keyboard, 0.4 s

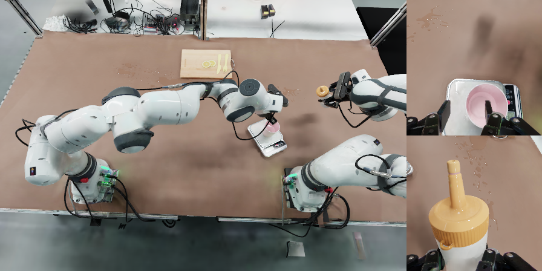R 627 849 609, -34 83 44, 29 -35 89, 43. L 339 864 489, 49 86 15, 47 -11 -88, 48. Camera 1026, 1 91 41, 100 -2 0

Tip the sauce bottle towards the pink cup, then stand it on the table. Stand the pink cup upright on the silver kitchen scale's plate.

R> a66 r5 s22 k5 q16 l14 x40 L> a79 r11 s9 z37
